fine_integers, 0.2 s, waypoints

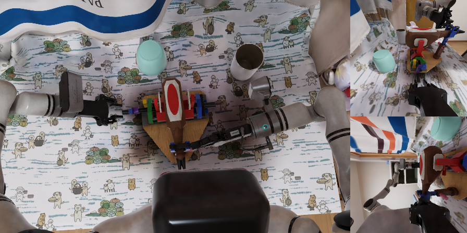R 192 -30 189, -21 97 -15, -1 -15 -99, 11. L 324 186 49, 3 -71 -71, -100 -4 0, 29. Camera 109 28 964, 20 -1 -98, -7 -100 0
19192,-2976,18891,-17172,-1549,1907,1115,32360,18577,4892,18001,-17290,7516,2910

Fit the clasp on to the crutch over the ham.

19253,-2941,18610,-16625,-1602,1832,0,32306,18657,4860,17983,-17224,7544,2982
